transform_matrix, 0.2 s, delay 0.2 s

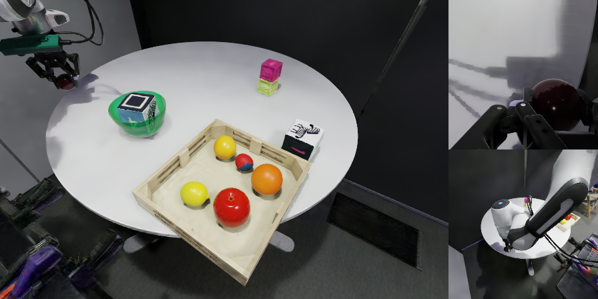R 529 366 54, 2 0 -100, -72 69 -2, 51. Camera 246 -426 462, 59 37 -72, 55 -83 2
matrix: -0.692 -0.722 0.024 0.529 -0.722 0.692 -0.005 0.366 -0.013 -0.021 -1.000 0.054; gripper: 0.051

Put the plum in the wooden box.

matrix: -0.694 -0.720 -0.001 0.520 -0.720 0.694 -0.007 0.252 0.005 -0.004 -1.000 0.135; gripper: 0.011
